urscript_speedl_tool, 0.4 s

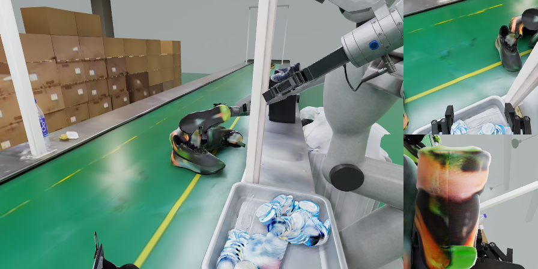R 52 310 1172, -72 -15 -68, -10 -95 31, 8. L 156 86 490, -63 57 53, 65 0 76, 70. Camera 463, 0 34 94, 100 0 0

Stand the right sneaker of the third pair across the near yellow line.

speedl(in_tool([-0.008, 0.121, 0.061, 0.40, 0.02, -0.19]), a=5) # right
rq_move(255) # right
speedl(in_tool([0.000, 0.000, 0.000, 0.00, 0.00, 0.00]), a=5) # left
rq_move(0) # left
